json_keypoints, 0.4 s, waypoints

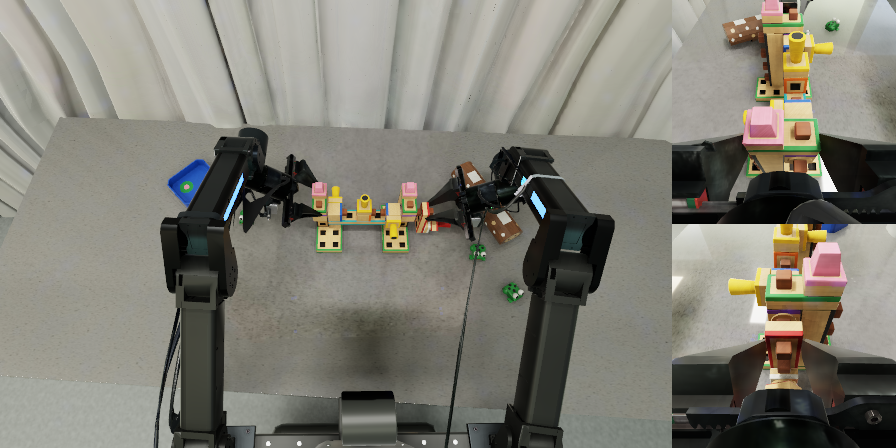R 467 -166 132, 0 86 -51, 100 0 0, 31. L 489 81 151, -2 -76 -65, -100 3 0, 63. Camera 55 30 936, 43 1 -90, -1 -100 -2
{"right": {"points": [467.5, -268.9, 193.6, 442.0, -165.6, 132.5, 492.6, -165.7, 132.3]}, "left": {"points": [491.4, 171.9, 229.1, 446.9, 82.3, 150.8, 530.2, 79.5, 150.9]}}

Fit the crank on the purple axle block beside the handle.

{"right": {"points": [467.2, -260.7, 192.1, 456.7, -155.3, 134.8, 476.7, -155.3, 134.5]}, "left": {"points": [491.4, 171.9, 229.1, 467.1, 81.6, 150.9, 510.0, 80.2, 150.9]}}
